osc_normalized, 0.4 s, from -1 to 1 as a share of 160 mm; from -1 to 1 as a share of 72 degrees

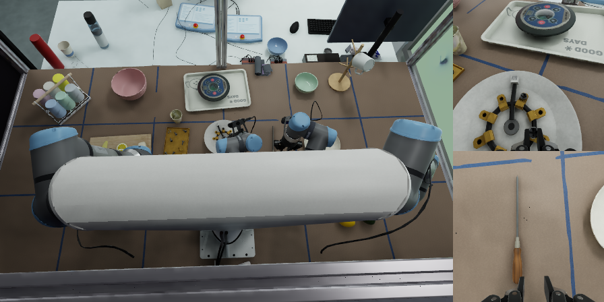R 352 -302 142, 0 0 -100, -9 -100 0, 30. L 470 -46 74, 51 26 -82, 38 -92 -6, 12. Camera -165 23 1438, 37 -2 -93, -4 -100 1

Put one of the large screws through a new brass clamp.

[0.000, 0.000, 0.000, 0.000, 0.000, 0.000, 0.32, 0.003, 0.001, -0.002, 0.000, 0.003, 0.000, 1.00]
